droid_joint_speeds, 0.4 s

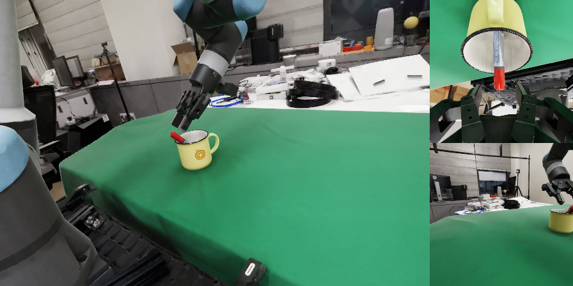R joints -196 -71 105 -79 -83 7, 390 58 134, -64 30 -71, -43 -90 0, 48. Camera -12 -392 314, 70 60 -39, 59 -79 -17

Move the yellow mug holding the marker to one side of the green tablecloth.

[-0.04, 0.36, -0.47, 0.19, -0.02, -0.03, 0.43]
